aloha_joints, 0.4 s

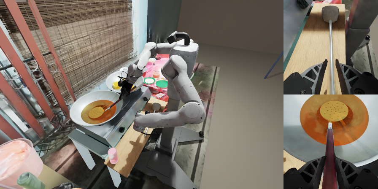R joints -8 -98 -9 -86 129 29 -57, 360 270 438, 35 39 -85, 73 -69 -2, 20. L joints 149 -49 -118 -108 0 -21 -72, 115 276 291, 6 -67 -74, -100 -7 -2, 22. Camera -119 907 1103, 33 -71 -62, -91 -42 0
[2.598, -0.854, -2.061, -1.892, 0.003, -0.368, -1.255, 0.26, -0.141, -1.708, -0.165, -1.507, 2.249, 0.511, -0.990, 0.24]

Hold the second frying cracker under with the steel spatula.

[2.576, -0.851, -2.025, -1.870, 0.013, -0.361, -1.253, 0.37, -0.141, -1.708, -0.165, -1.507, 2.249, 0.511, -0.990, 0.00]
